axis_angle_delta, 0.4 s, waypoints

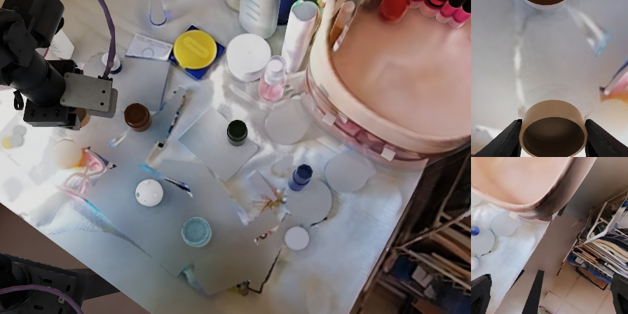R 263 -330 295, 46 11 -88, 24 -97 0, 90. L 293 299 46, -2 -8 -100, -98 -21 3, 44. Camera 112 -25 704, 25 6 -97, 23 -97 0

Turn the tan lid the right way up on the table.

right position: -6.0 10.9 -2.1; rotation: 0.06 -0.18 0.98 49.3
left position: -4.2 -11.3 8.6; rotation: -0.99 -0.08 -0.11 36.2; gripper: 0.0
